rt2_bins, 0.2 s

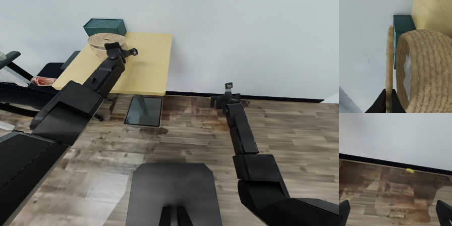R 617 -279 -70, 86 -10 -50, -1 -99 17, 99. L 820 315 107, 95 31 -7, -7 0 -100, 6. Base. Camera 219 25 428, 50 0 -86, 0 -100 0

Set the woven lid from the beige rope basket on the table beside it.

0 128 128 128 128 128 128 1 128 128 128 128 128 128 254 128 128 128
